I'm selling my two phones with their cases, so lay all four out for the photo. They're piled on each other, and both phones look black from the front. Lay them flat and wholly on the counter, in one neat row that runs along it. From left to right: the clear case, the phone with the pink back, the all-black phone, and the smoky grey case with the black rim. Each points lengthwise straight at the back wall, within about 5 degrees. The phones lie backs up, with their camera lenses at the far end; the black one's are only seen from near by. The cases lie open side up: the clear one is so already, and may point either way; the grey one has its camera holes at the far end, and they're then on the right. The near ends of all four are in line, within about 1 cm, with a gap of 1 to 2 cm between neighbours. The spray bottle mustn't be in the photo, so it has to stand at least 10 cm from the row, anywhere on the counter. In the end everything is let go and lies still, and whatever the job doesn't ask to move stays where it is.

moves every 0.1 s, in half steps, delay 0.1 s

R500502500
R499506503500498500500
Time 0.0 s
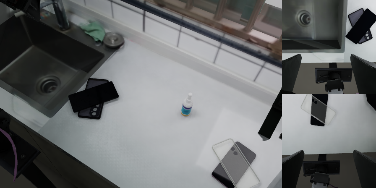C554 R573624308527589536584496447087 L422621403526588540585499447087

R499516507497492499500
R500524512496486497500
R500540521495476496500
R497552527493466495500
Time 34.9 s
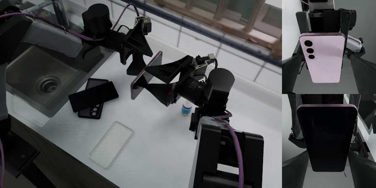C554 R504644367421503561503600499068 L508644375590499457499400500087

R501494497 L504500491498502501500
R502492499 L502500495
R500492500
R500492500
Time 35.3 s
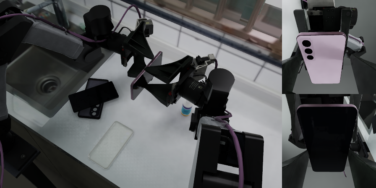C554 R504644367421503561503600498068 L508644373589499455499400501087

R500492500
R501492497
R501492497
R499494498
R500496500
hold
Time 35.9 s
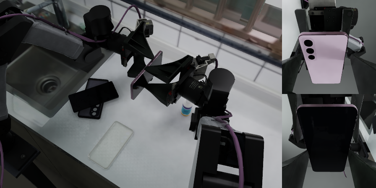C554 R504644367421503561503600499068 L508644373589499455499400501087

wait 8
L501500502502500499460
L501500502502500499460
L501500502500500500460
L501498502502500499460
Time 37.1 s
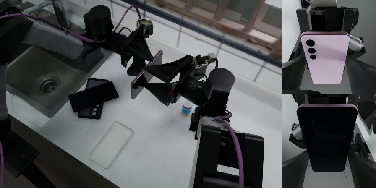C554 R504643367421503561503600500068 L508644373590499455499400501068

L501498502502500499460
L501498502502500499460
R500500500500500500519
R500500500500500500519
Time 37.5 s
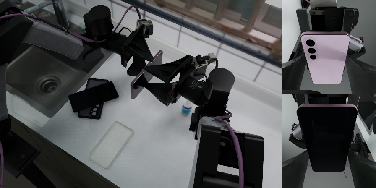C554 R504643367421503561503600500069 L508644373590499455499400501068

R500500500500500500517
R500504500
R501508502
R501508502
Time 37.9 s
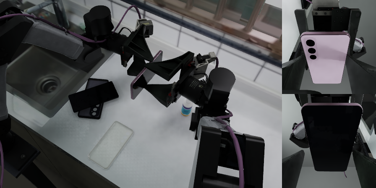C554 R504642367421502561503600501086 L508644373590499455499400501068

R501508502
R504508503 L499496503
R506508503 L498496505
R519506505498504501500 L495498516500496500490
R532506508498508501500 L493498524500494500490
R555494509500514500500 L489502526505492504490
R577482512502522499500 L485506531508488510490
R589462513505526497500 L486504519516490509490
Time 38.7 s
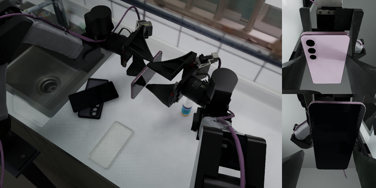C554 R507642368423502564503600500087 L508647375590503457505400504068

R586448512505526497500 L487488505526492506490
R578444514509524495500 L490474494532494500490
R577438515511526496500 L495466487538496499490
R578438514511526496500 L499470482539498501490
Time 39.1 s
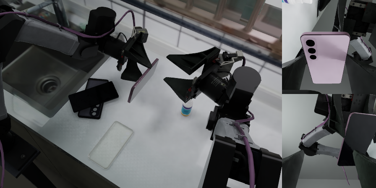C554 R519634369432501573504600502087 L505654375590518460521402503068

R579436516511526496500 L504472475540500503490
R564450513507520496500 L508462482537502496490
R564450513507522496500 L508464482537502500490
R570446511507524496500 L507472476536502507490
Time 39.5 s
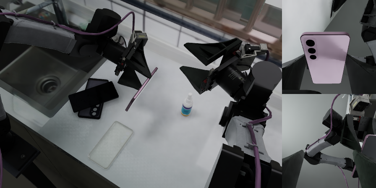C554 R529626370440498580506600506087 L504658371587532462532405494068

R569448512507524496500 L506472474535502506490
R562462514505520497500 L510474469539502508490
R553478514504518498500 L509478467540502514490
R539512517496512502500 L511484462543502520490
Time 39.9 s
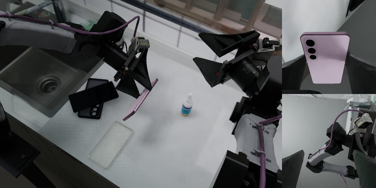C554 R536619371448497585507599508087 L503663364579550465547413483068

R527536520491508505500 L514486463546502521490
R516556521487504505500 L513488465546500521490
R511576524482502508500 L512488468544498522490
R508584523482500508500 L513492470543496524490
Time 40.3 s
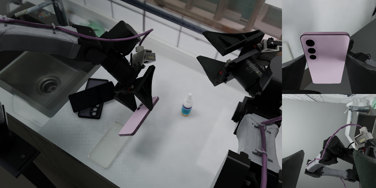C554 R538619372451497587507599508087 L502668354565571472563430467068

R506584519482500508500 L514496472541496525490
R503572514483500507500 L517506472538494527490
R502558512487500505500 L517520472536492533490
R503548510490500503500 L514528472534490534490
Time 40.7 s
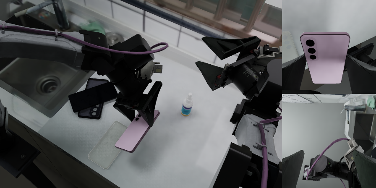C554 R539625374451500587504600503087 L502670345548586484573451453068

R503548510490500503500 L516524471535490531490
R503548510490500503500 L516524475533490527490
R503546510490500503500 L516526480530490525490
R504546511490500503500 L510534490525488520490
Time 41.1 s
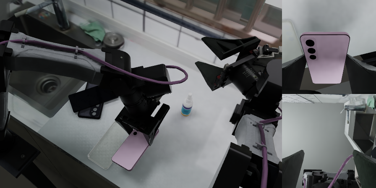C554 R539626374451500587504600502087 L501677336527596498580477445068

R505538509490500503500 L508536498519488514490
R503528505494500501500 L507522505514490508490
R503526505 L507516508509492504490
R503526505 L508512507505492502490
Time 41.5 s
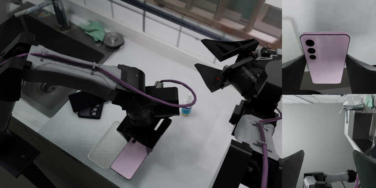C554 R539628374451501587503600501087 L500684334515599506583491445068

R503526505 L506514503505494502490
R503526505 L504514503503494501490
R503526505 L505508502
R502524504 L504508503504496500490
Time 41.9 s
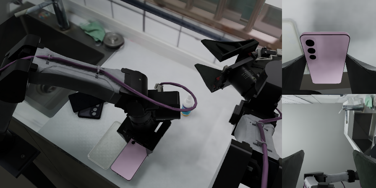C554 R539629375451501587504600500087 L499687334512599507584494446068

R501518502 L502514504
R500510500 L499520503504496503490
R500504500 L497518504
R500504500 L495516503
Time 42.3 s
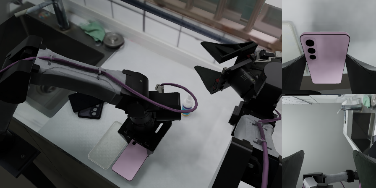C554 R539631375451502587503600499087 L500688335512599508584494446068

R500504500 L495514503
R500504500 L495514503
R500504500 L495512503
R500504500 L495510503
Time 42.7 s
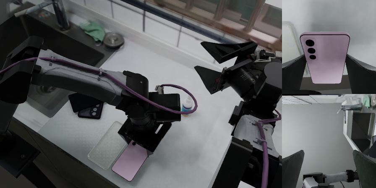C554 R539631375451502587503600499087 L500689335512599508584494446068

L495510503
L496508502
L496508502
L496506502
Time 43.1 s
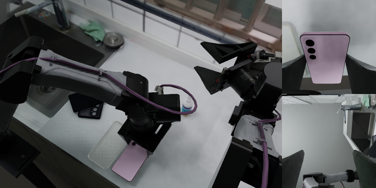C554 R539631375451503587503600499087 L500689335512599508584494446068

L496506502
L496506502
L496506502
L496506502
L498504501
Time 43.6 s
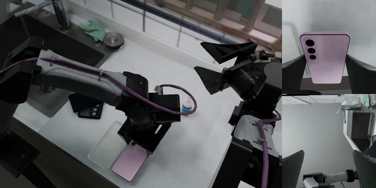C554 R539631375451503587503600499087 L499690335512599509585495447068

L498504501
L498504501
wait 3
L499506498499500503490
L501510497
L501514497500500504490
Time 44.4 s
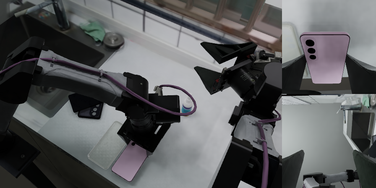C554 R539631375451503587503600498087 L499691335511599509585496447068

L503512496
L504510495499500503490
L507508496
L509506495500500500490
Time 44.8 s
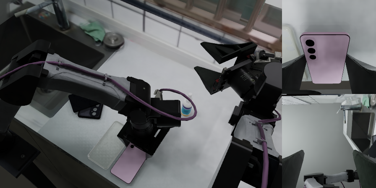C554 R539631375451503587503600498087 L498694334507599509585499447068

L510502497
L511496496
L511494499
L511494499
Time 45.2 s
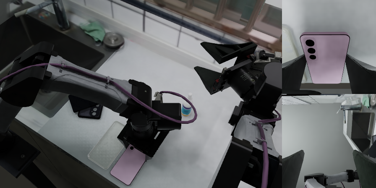C554 R539631375451503587503600498087 L498696334506599509585500447068

L511494499
L512494500
L512494500
L512494500
L512494500
L512494500
L512494500
L509494500
L507494501
L504494500
L504496500
L504494500
L504494500
L504494500
L504494500
L504494500
L504494500
L504496500
